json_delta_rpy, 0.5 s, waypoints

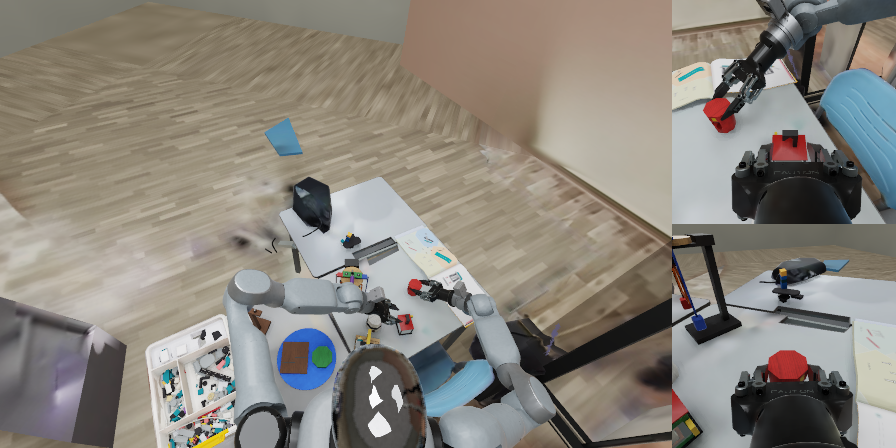R 620 -272 70, 55 67 -51, 77 -64 -1, 55. L 450 -176 131, 12 -71 -70, -98 -18 1, 49. Camera -56 63 1292, 64 2 -77, 5 -100 1

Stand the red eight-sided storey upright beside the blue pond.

{"right": {"position": {"x": -20.9, "y": 43.4, "z": 53.8}, "rotation": {"roll": 3.0, "pitch": 8.8, "yaw": -3.6}, "grip": 0.14}, "left": {"position": {"x": -0.1, "y": 0.1, "z": -0.2}, "rotation": {"roll": 0.0, "pitch": -0.1, "yaw": -0.1}, "grip": 0.50}}
